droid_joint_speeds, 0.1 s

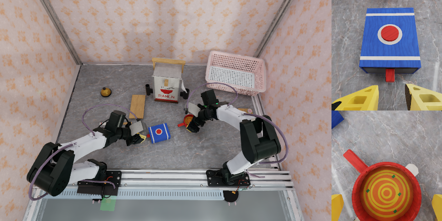R joints 17 90 48 -26 -22 -44, 294 -150 55, 22 46 -86, 91 -42 1, 93. L joints -21 68 22 -5 33 35, 203 111 63, 23 -71 -66, -95 -31 1, 27. Camera -165 -1 939, 50 -1 -86, 0 -100 1

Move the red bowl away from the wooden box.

[0.04, 0.10, -0.02, 0.09, 0.01, 0.01, 0.00, 0.00, 0.00, 0.00, 0.00, 0.00, 0.00, 0.70]
